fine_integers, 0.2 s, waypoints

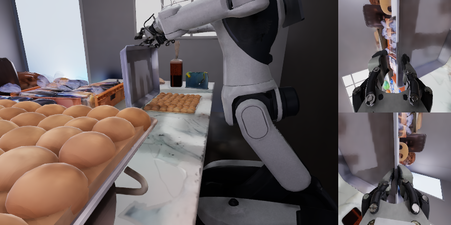R 583 -439 378, 84 24 -48, 50 -1 87, 5. L 554 -181 406, 82 -28 -49, -51 1 -86, 29. Camera 82 1100 399, 21 -93 -31, -98 -22 0
58272,-43852,37767,15266,17382,11426,529,55417,-18104,40635,-15038,17916,-11664,2892

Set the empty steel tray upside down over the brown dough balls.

56933,-44050,37673,15312,17314,11366,0,53562,-13798,44613,-15044,17714,-11628,3040
